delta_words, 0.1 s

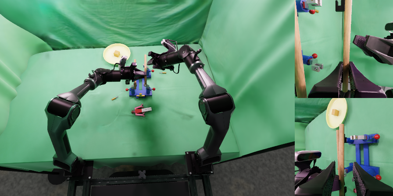R 34 677 543, -63 71 31, 74 67 -3, 32. L -11 703 495, 94 30 16, 29 -95 4, 11. Camera 883, 1 89 46, 100 -1 0

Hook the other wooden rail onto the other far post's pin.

R left 7 down 1 near 2 ccw 2 close 1 L right 0 tipaway 0 close 11
